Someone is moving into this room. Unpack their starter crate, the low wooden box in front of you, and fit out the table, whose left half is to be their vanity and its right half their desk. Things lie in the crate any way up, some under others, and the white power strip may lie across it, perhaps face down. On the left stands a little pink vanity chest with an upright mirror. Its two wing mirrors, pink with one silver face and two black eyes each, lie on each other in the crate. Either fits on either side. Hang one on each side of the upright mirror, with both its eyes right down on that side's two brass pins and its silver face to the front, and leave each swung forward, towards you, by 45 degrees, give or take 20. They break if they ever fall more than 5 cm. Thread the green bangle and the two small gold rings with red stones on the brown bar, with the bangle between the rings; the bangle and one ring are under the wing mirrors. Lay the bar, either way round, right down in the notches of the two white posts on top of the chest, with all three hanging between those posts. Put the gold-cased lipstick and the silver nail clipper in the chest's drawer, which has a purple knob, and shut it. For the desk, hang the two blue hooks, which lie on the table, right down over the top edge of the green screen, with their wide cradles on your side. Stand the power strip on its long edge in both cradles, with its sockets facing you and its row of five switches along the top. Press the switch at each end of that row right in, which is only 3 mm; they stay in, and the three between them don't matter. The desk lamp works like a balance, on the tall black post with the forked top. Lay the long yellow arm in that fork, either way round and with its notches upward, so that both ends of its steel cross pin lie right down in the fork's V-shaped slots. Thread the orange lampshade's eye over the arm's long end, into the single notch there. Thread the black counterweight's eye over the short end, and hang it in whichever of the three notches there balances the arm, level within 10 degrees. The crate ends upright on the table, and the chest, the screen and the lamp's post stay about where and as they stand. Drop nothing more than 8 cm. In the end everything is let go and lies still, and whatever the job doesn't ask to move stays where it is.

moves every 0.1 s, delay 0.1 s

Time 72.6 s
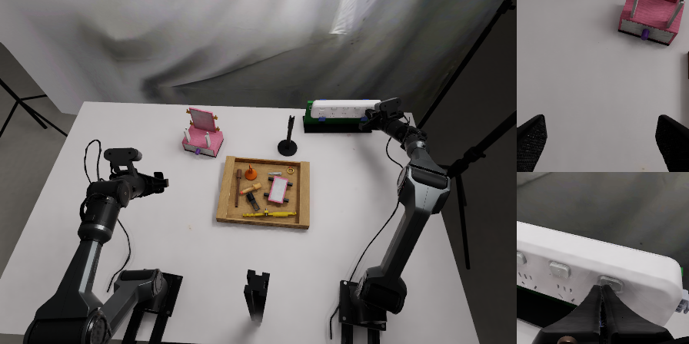C559 R602700433469541586594500534000 L425677350497578562600500504084

R500500503
R500500502
R500500502
R500500502
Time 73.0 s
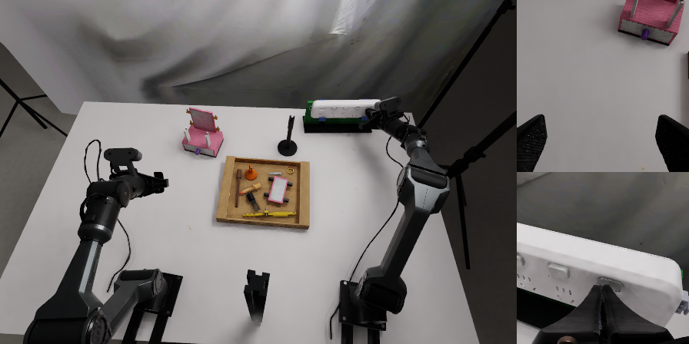C559 R603700434469542585594500535000 L425677350497578562600500504084

hold
hold
hold
hold
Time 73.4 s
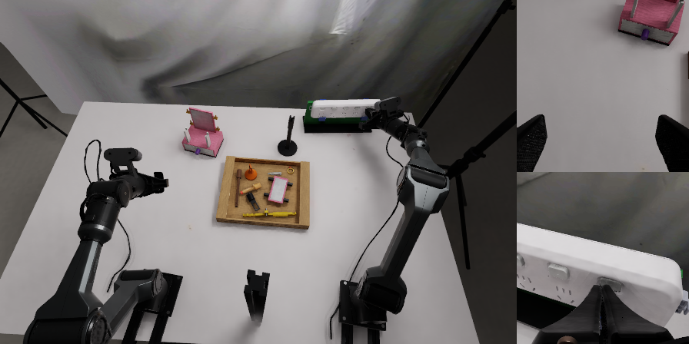C559 R603700434469541585594499535000 L425677350497578562600500504084

R500500492
R501500483
R502501479 L504509511501501500460
R502497478 L508517523502503501460
R504493479 L512523532503504501466
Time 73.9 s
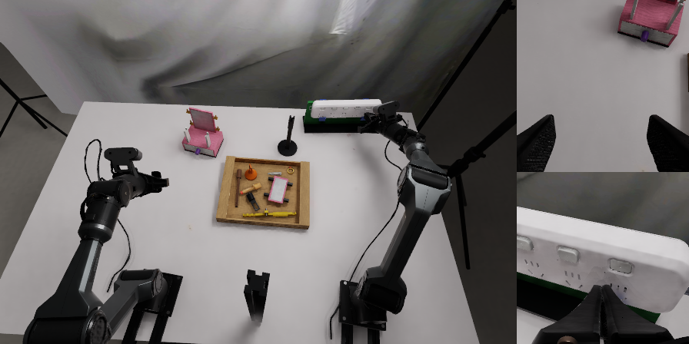C559 R601703430469543585594500534000 L425678352497578563600500504060

R505492484 L510520523502503501485
R502491481501502500500 L510521522502504501495
R498492475499505499500 L512523525503504501500
R496492471498506498500 L514527531503505501500
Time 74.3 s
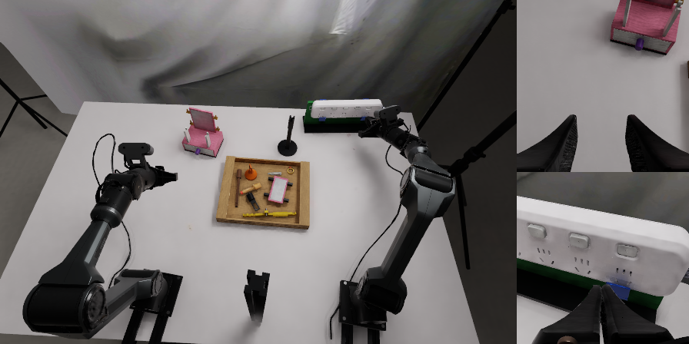C559 R601702425470544585594500533000 L429685361499576564600501500036

R498493479499505497500 L511521522502504501500
R493493477499505497500 L511520522503504500500
R489493472498507497500 L512523524503505500500
R486493467496508497500 L514528528504505500500
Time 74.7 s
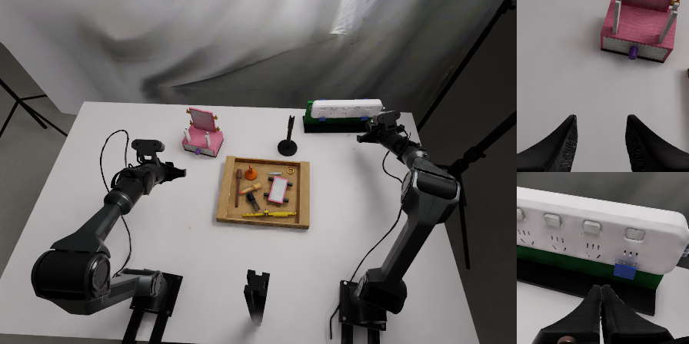C559 R600701418477547585596499526000 L432692370501575566600502496036

R490493476498506497500 L511520520503504500500
R489493473497506497500 L511520521503505500500
R487492467496507497500 L512522524504506500500
R485492460495509496500 L514526530505507499500
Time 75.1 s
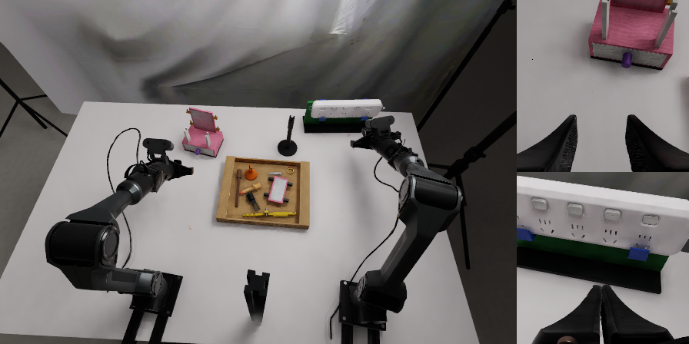C559 R595699409486551585598497519000 L435700377504573568600502492036

R488493470497506497500 L511516523505505499500
R489493469497506497500 L511515524505506499500
R488492465496506498500 L511517527505506499500
R487491458494508497500 L512522531506507498500
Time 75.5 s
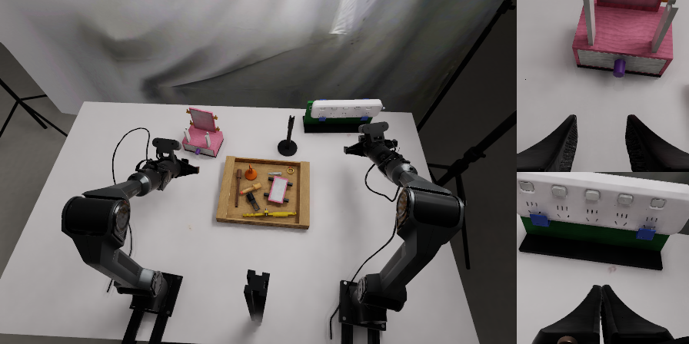C559 R589697399494556583599494511000 L439708385509571570599502486036

R489492468496505498500 L508516523505505498500
R491492467495505498500 L508516524505506498500
R491492463494504499500 L508518527505507498500
R490491457493505499500 L509523531506507498500
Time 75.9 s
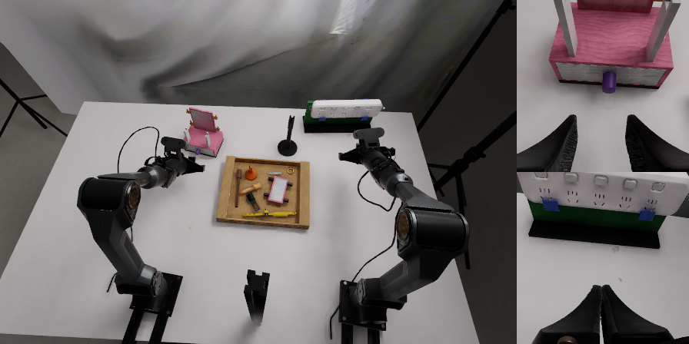C559 R585694389501561579600492505000 L443716393515568572598501479036

R492493467495504500500 L507516523505506498500
R494493466494503501500 L504507513503503498500
R495491462493503501500 L501499506
R494490455492502501500 L500496503
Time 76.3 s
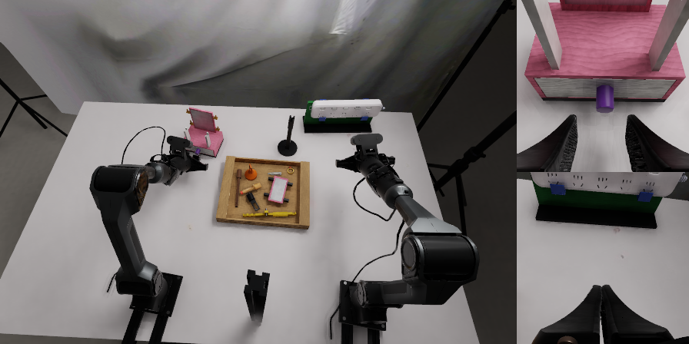C559 R581690378505566575600492500000 L445722399521566573596500473036

R495494466494501501500 L500497501
R497494466493500501500 L500497501
R498492462493500501500 L500497501
R497490457492500502500 L500498501
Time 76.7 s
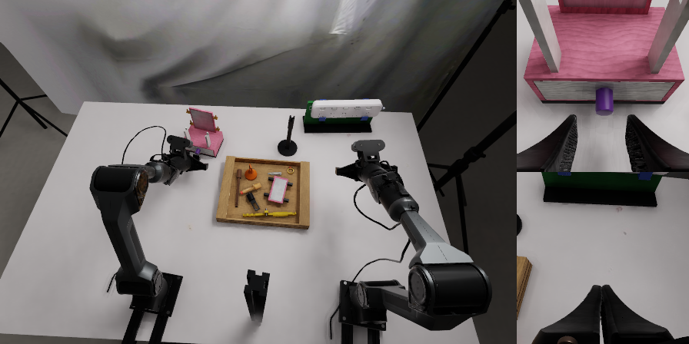C559 R579687367505572569600495499000 L445722400521565573596500473036

R498494466494500502500
R500496470494499501500
R500497473495499501500
R501496475496499501500
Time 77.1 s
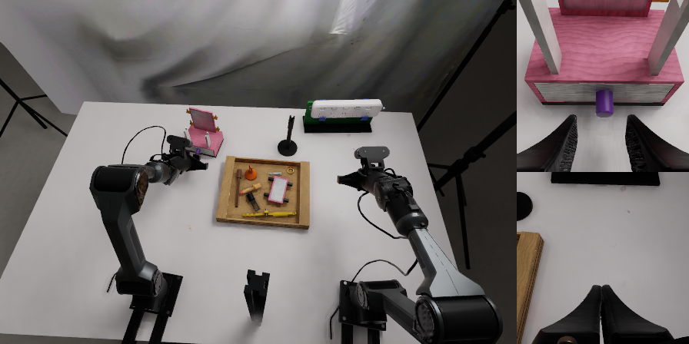C559 R577683357502577564600498499000 L445722400521565573596499473036

R501497479497499502500
R502497483497499501500
R503498486
R503498488499500501500
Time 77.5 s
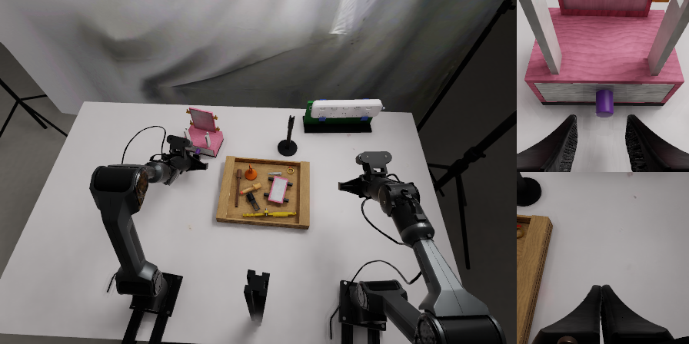C559 R575682350499580560600501501000 L445722400521565573596499473036

R504496490500500500500
R504497490499500500500
R503497490
R504497493
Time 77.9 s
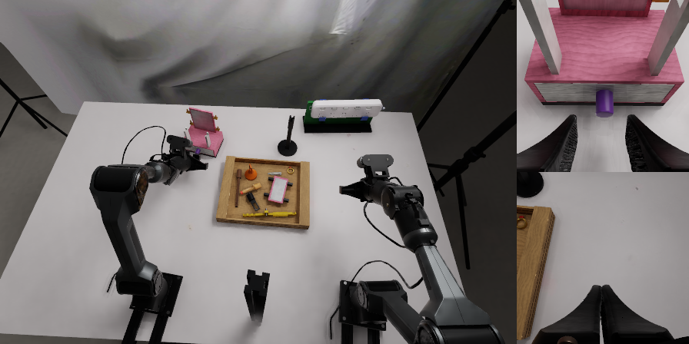C559 R575681347498581558600501501000 L445722400521565573596499473036

R504497497
R504497499
R504498500
R504498500
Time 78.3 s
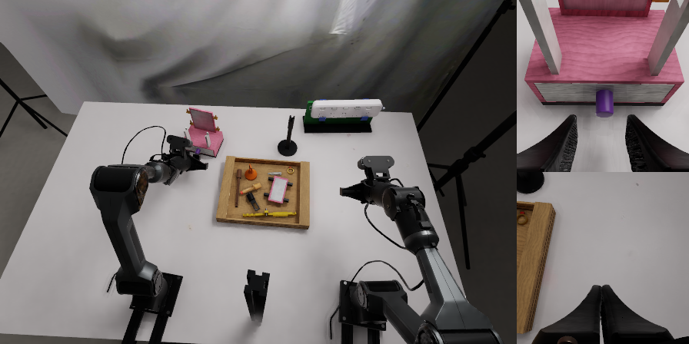C559 R575681346498582557600501501000 L445722400521565573596499473036

R504498500
R503498500
hold
hold
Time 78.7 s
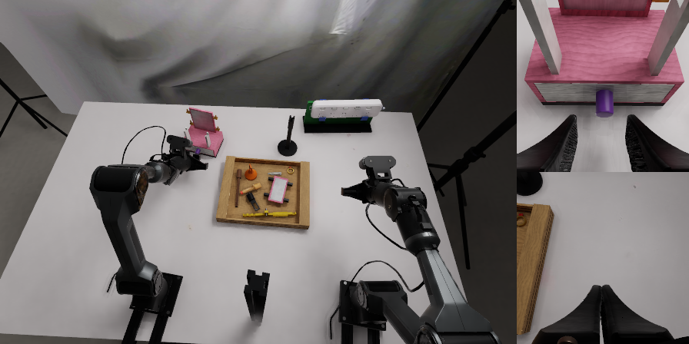C559 R576680346499581558600501501000 L445722400521565573596499473036

hold
hold
hold
hold
hold
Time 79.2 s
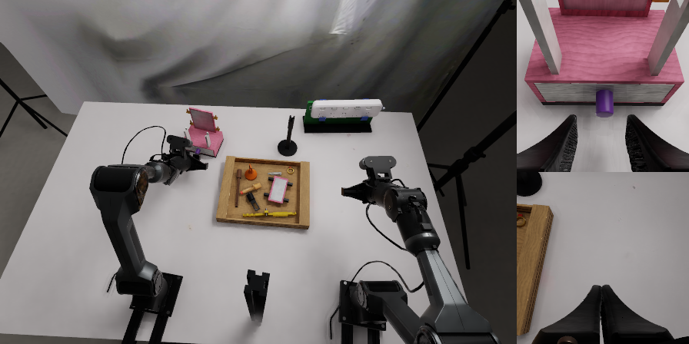C559 R576680346499581559600501501000 L445722400521565573596499473036

L502502504
L503504507
L504506509501500500500
L502507506
L503508506
L504507507
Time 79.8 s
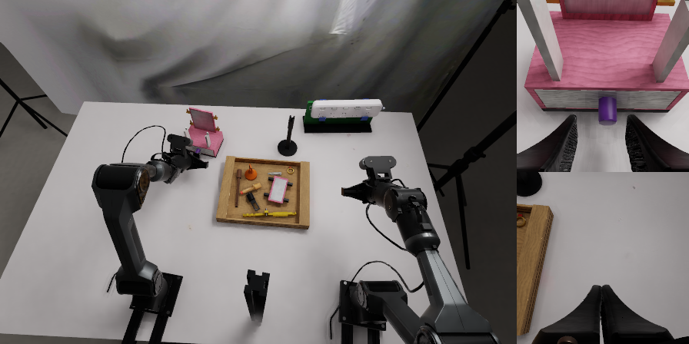C559 R576680346499581559600501501000 L445723402521564574596500473036

L505507508
L505507508
L505507506
L504506503
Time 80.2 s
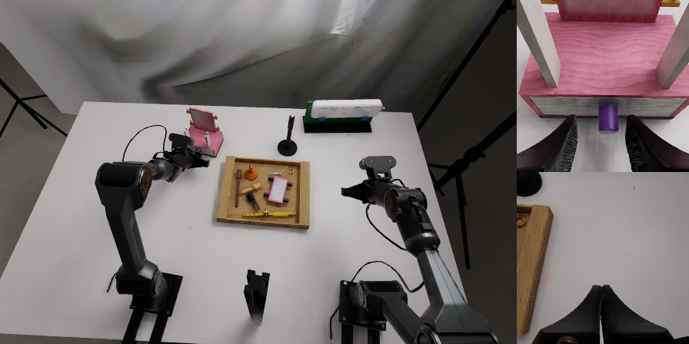C559 R576680346499581559600501501000 L446724404521564574596500473036

L503504501
L503504500500500500464
L503503501500500500464
L503503500500500500479
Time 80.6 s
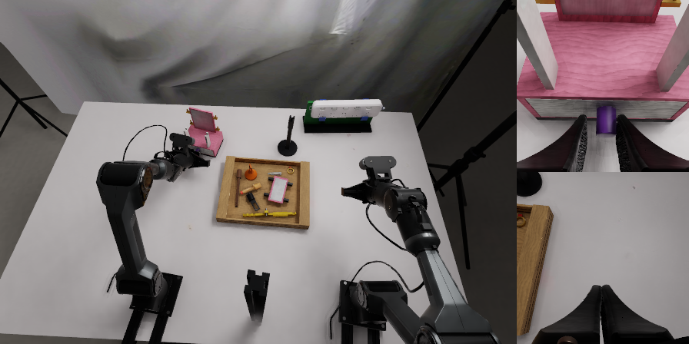C559 R576680346499581559600501501000 L446724405521563574596500473018

L501504500499499500486
L501503500499500500486
L500503500499500500486
L500503500
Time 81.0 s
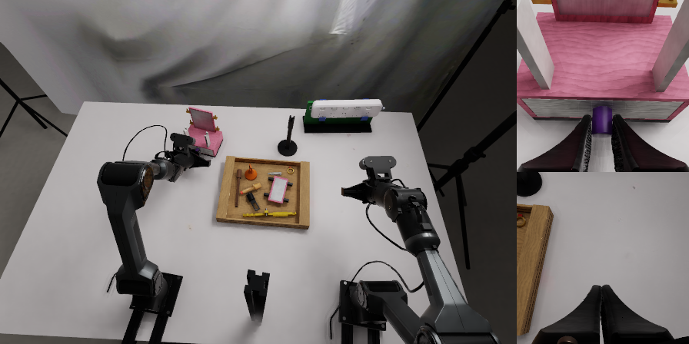C559 R576680346499581559600501501000 L446724405521563575596500473015

L500503500
L500503499
L500503499
L500503499
L500503499
L500502499
L500502499
L500502498
L500502499
L500502499
L500502499
L500502499
L497502491
L495503483
L493503476
L492503471
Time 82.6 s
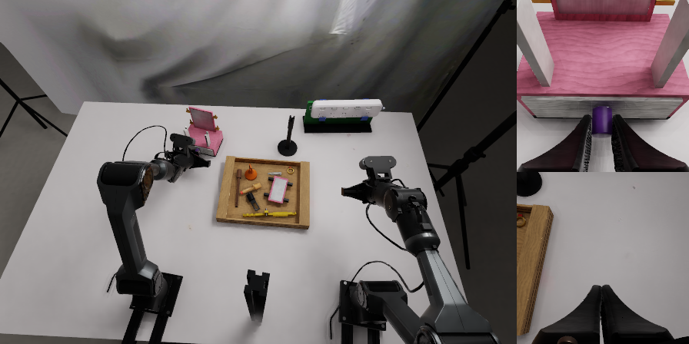C559 R576680346499581559600501501000 L446724404521563575596500473015

L492503470
L492503472
L494503476
L494503479
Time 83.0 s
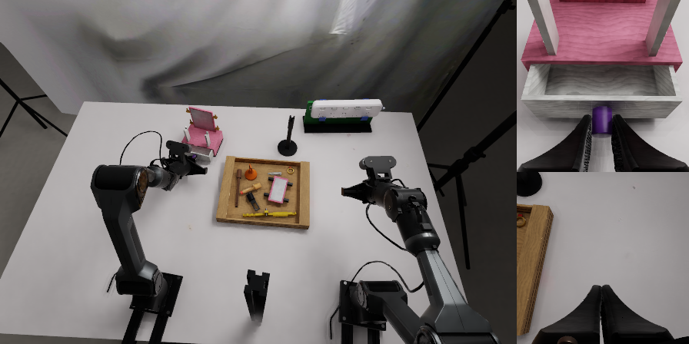C559 R576680346499581559600501501000 L444724397522562575596500472015

L495503481
L495503482
L495503483
L495503483
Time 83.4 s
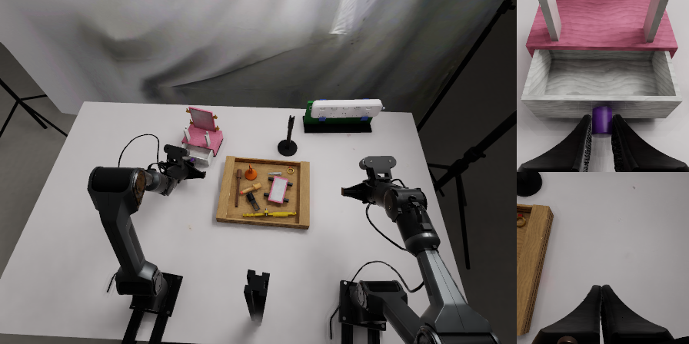C559 R576680346499581559600501501000 L443724394522562575596500472015

L496503483
L496503485
L496502487
L497502489
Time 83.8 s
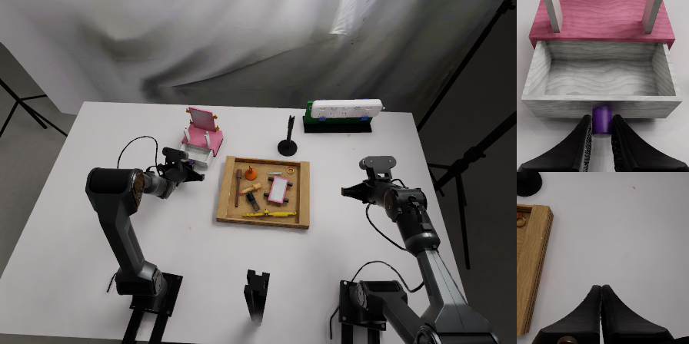C559 R576680346499581559600501501000 L442724391522562575596500472015

L497502490
L497502491
L498502491
L498502491
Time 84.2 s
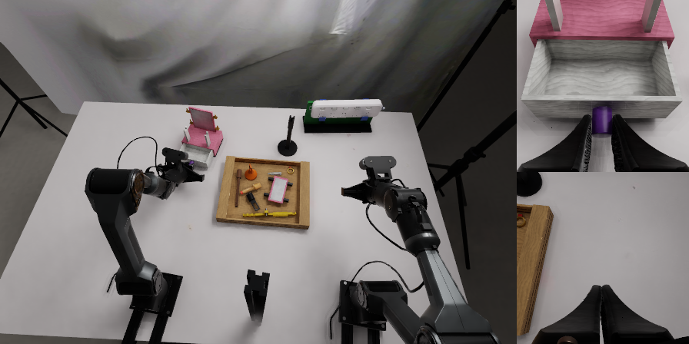C559 R576680346499581559600501501000 L442724391522562575596500472015

L498502493
L499502496
L499502497
L499502498
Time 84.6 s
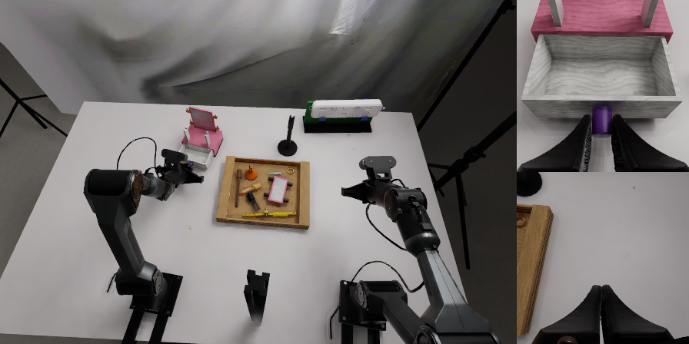C559 R576680346499581559600501501000 L442724390522562575596500473015

L499502499
hold
L499501500500499500519
L499501499500499500520
L499500500500499500515
L501492508503500500500
L502489510505501499500
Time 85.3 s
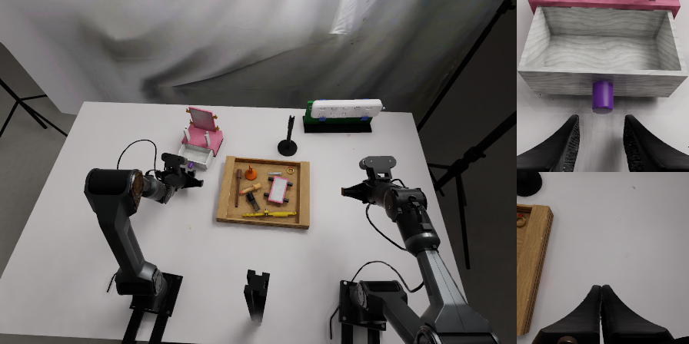C559 R576680346499581559600501501000 L441728386520567572597499474033

L502490510505501500500
L502491508504501499500
L501490503503501500500
L500489498
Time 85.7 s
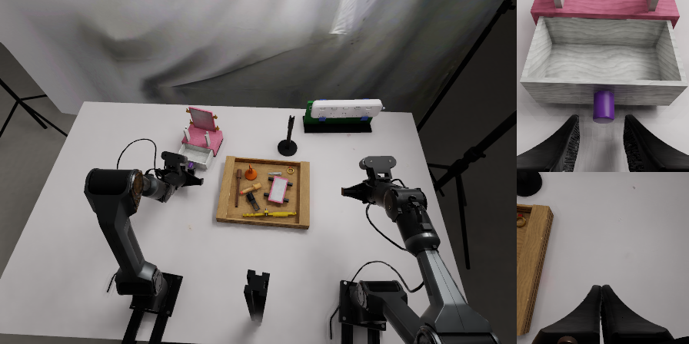C559 R576680346499581559600501501000 L441726388520565573597499474033

L498484490
L496481481
L496486479
L496493482
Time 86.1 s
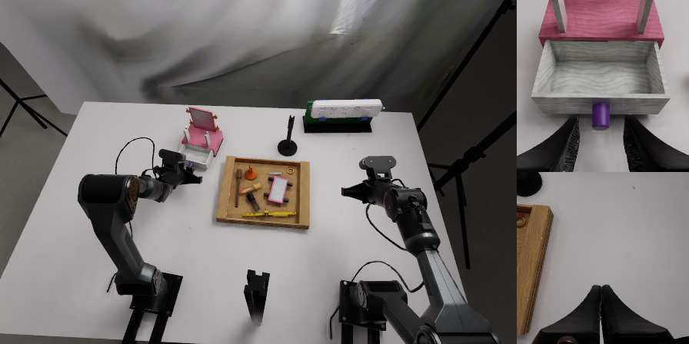C559 R576680346499581559600501501000 L441720386521562576596500473033

L496497485
L496498486
L501497487493494496500
L507496488489489492500
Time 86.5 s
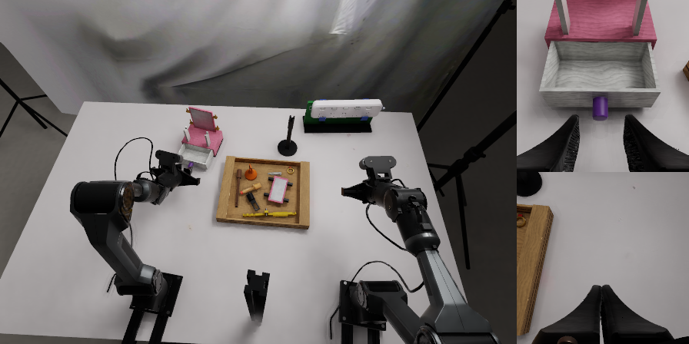C559 R576680346499581559600501501000 L440716383521562576596500473033

L514497491485484489500
L518496496485483488500
L522496500485482487491
L524496501485482487491
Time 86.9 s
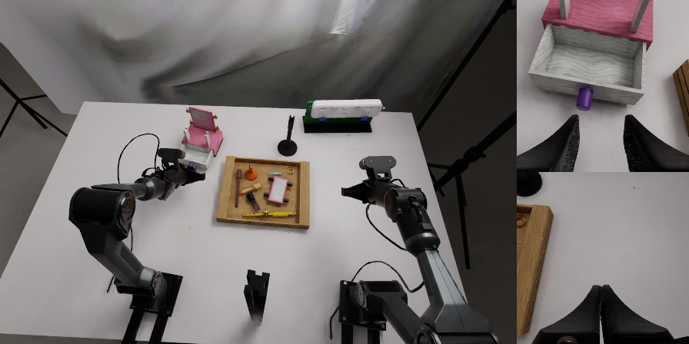C559 R576680346499581559600501501000 L445715381517570569599488489031

L526497501485482487495
L527497501485482487500
L528498501484482487500
L529500500483482487500
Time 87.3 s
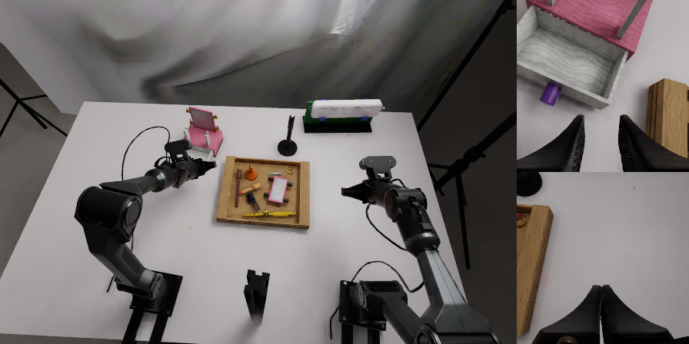C559 R576680346499581559600501501000 L454712383515578561596474510025

L530501500483483488500
L530501499483483487500
L531501499483483487500
L531500498483483487500
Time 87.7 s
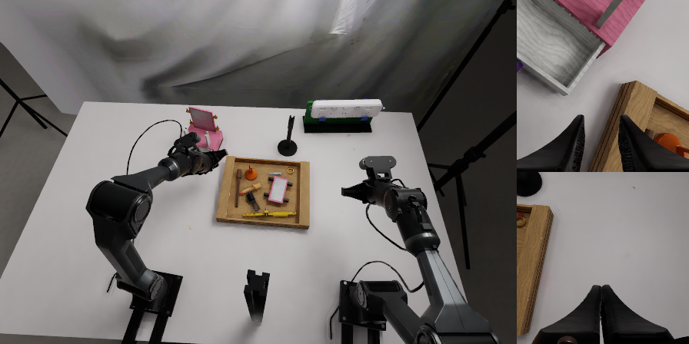C559 R576680346499581559600501501000 L465710384515585551588465533025

L532499498482483488500
L532498497482483488500
L532498497482484488500
L532498497482484487500
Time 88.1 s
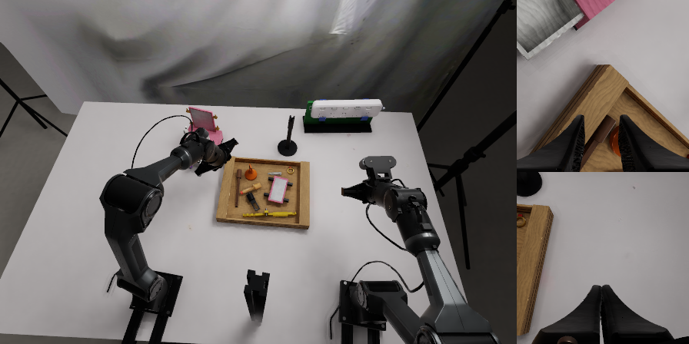C559 R576680346499581559600501501000 L475708385519590539575461554025

L532498497482484487500
L533498497482484488500
L533498496482484488500
L533498496482484488500
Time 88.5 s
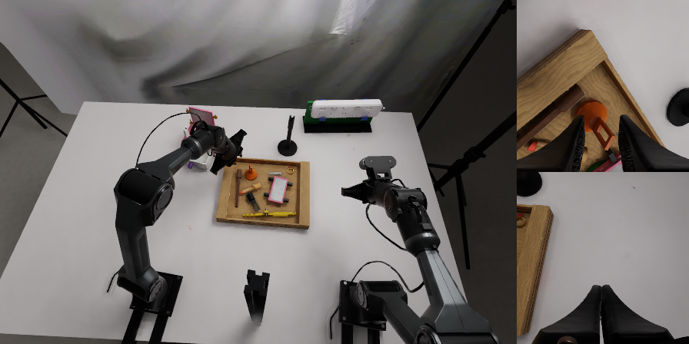C559 R576680346499581559600501501000 L486706386525593528558462573025

L532499496482484489500
L531500496481485489500
L530503496481485489500
L529505496481485489500
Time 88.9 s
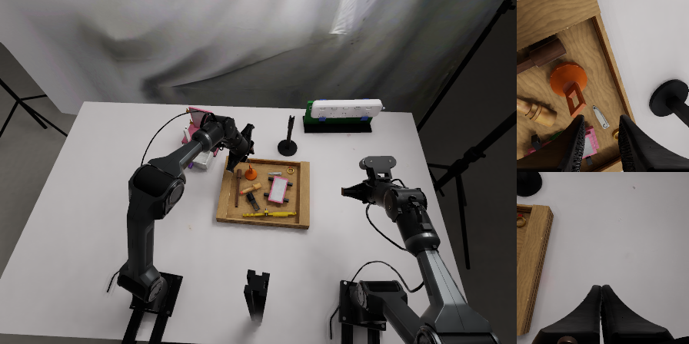C559 R576680346499581559600501501000 L497705387533593517539470587025

L528511497480485489500
L526516497480485490500
L523520497481486491500
L518520497482488493500
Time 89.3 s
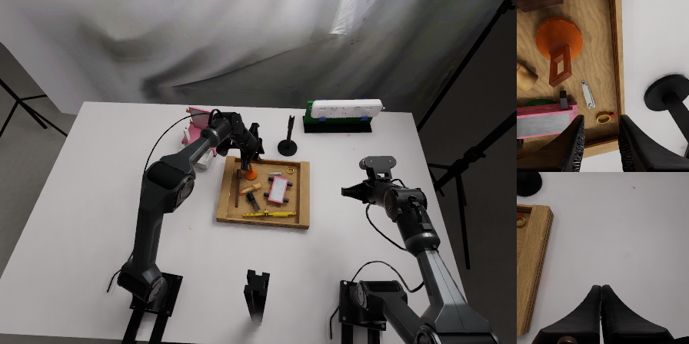C559 R576680346499581559600501501000 L506708388542590507519483597025

L515517497485490494500
L509511496489494496500
L506509496491495497500
L505509496492495497500
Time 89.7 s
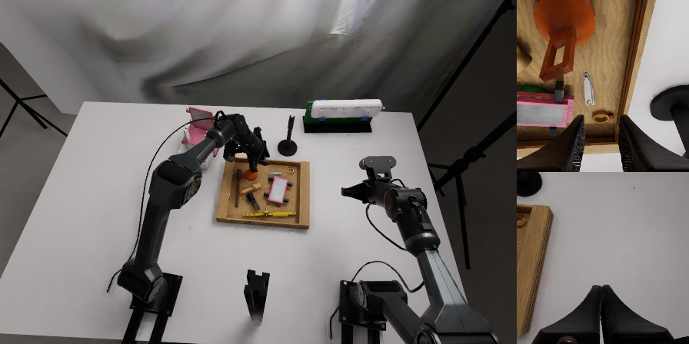C559 R576680346499581559600501501000 L511713388547588500508495600025

L505510496491495497500
L504510497492495497500
L504509497492496498500
L504509497492496498500
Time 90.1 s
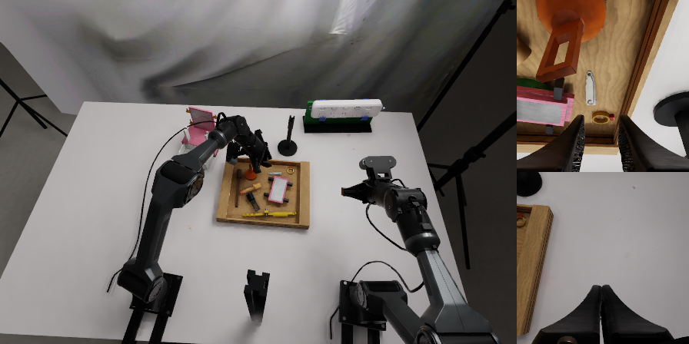C559 R576680346499581559600501501000 L513716388550587497503501600025

L503507497493496498500
L502505496494498499500
L500503496495499499500
L499502496496500500500
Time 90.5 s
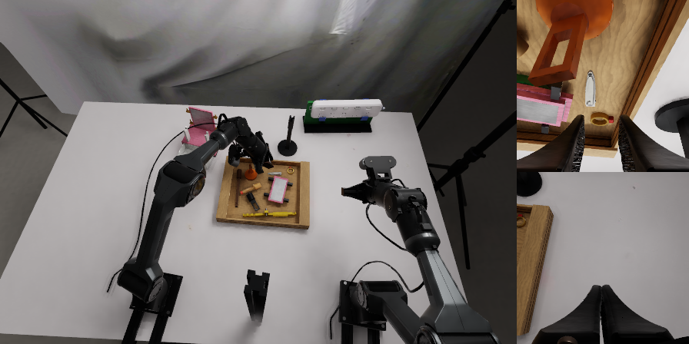C559 R576680346499581559600501501000 L514718388551586496500505600025

L498502496497500500500
L498502496497500500500
L498502497
L498502497
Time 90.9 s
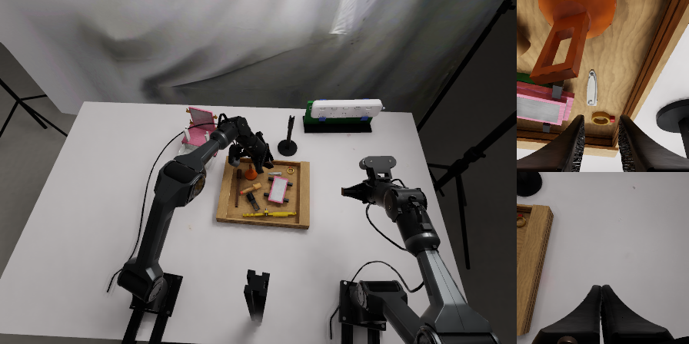C559 R576680346499581559600501501000 L514718388551586494500507600025

L499502498
hold
hold
R491504508498494500524 L490490497504505502500
R481507516496487499524 L480479494509509504500
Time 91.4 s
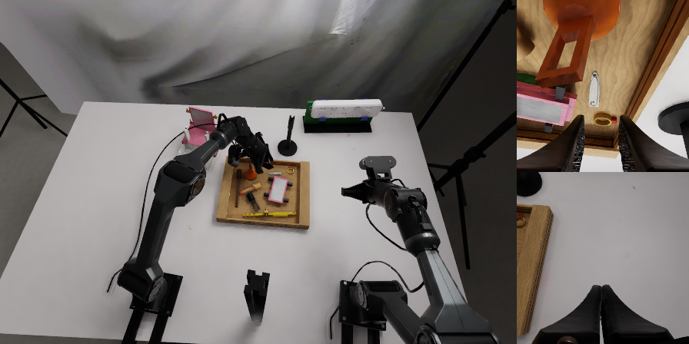C559 R576680346499581559600501501004 L514718387551586493500508600025

R481507517497486499516 L479477494510510504500
R477507520497484499500 L474472495513512505500
R474510522496481498500 L470472494514514506500
R478507519497484498500 L474479495512512506500
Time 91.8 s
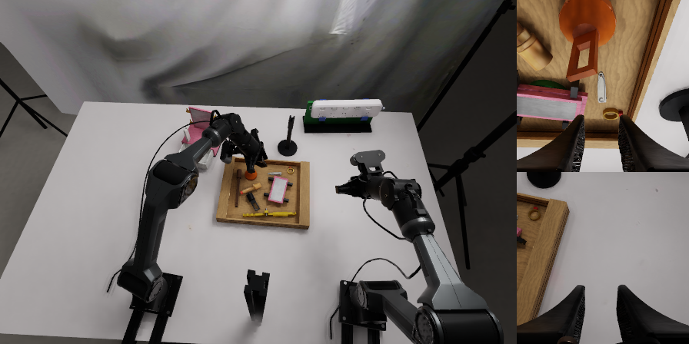C559 R571683351491584554599501515024 L508711385548587496509499600025

R477509520497483498500 L470480494513513507500
R474511522497481498500 L466482493514514508500
R478509518497483498500 L471485494512512507500
R476510519497483499500 L468485495513513507500
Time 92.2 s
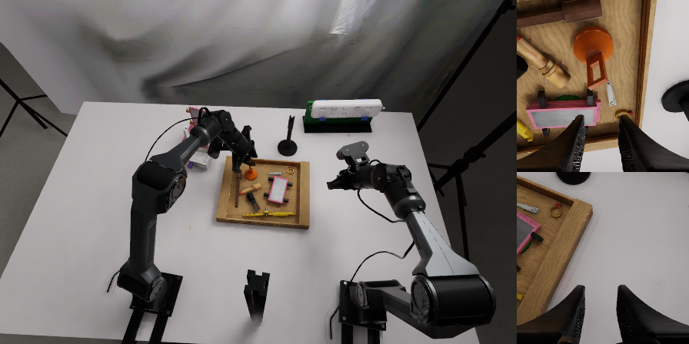C559 R564686357483586548594500533024 L498704382543590500524489597025

R474512520497481499500 L464485494514514508500
R477511516497484499500 L470488496513512507500
R476513515497482499500 L468487496514512507500
R474515516496480499500 L464487495515514508500
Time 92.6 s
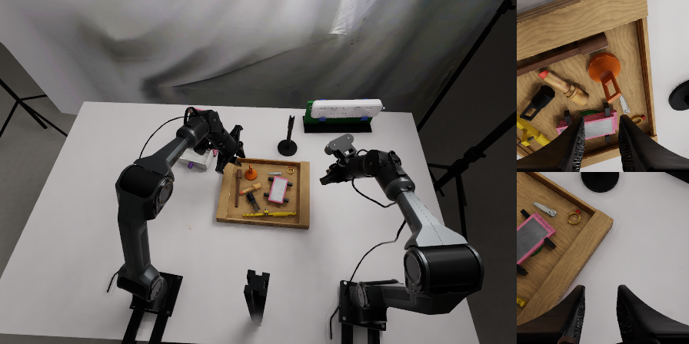C559 R558689364476587543587500549024 L488700380538593504537481591025

R478514513496483499500 L470489496513512507500
R476516513496482499500 L467488495514513508500
R474517514496480499500 L465487493515514509500
R477514511497483499500 L471489494513512508500
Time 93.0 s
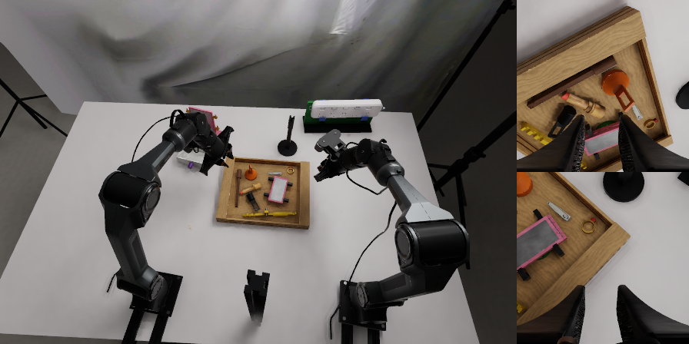C559 R552694370469588536577501564024 L478697377533594510550474583025

R476516511497481500500 L469488494514512509500
R474518512497479500500 L465487492515513510500
R478516510497482500500 L471489494513512509500
R476518509497481501500 L469488494513513510500
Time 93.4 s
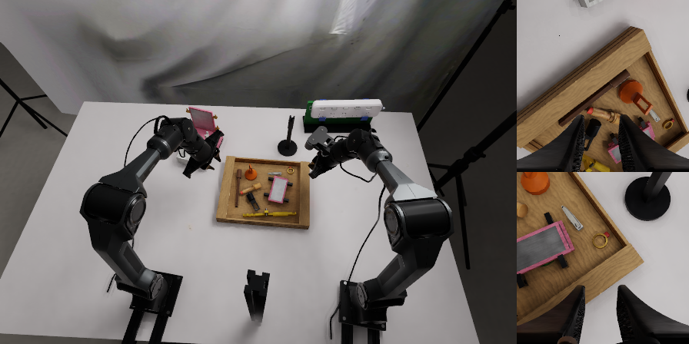C559 R546698376463589528563502577024 L468694373528595517562469572025

R474520511497480501500 L466488491514514511500
R478516507497483501500 L473490493512511509500
R477518507497481501500 L470489492513512510500
R475520508497479502500 L467487490514514512500
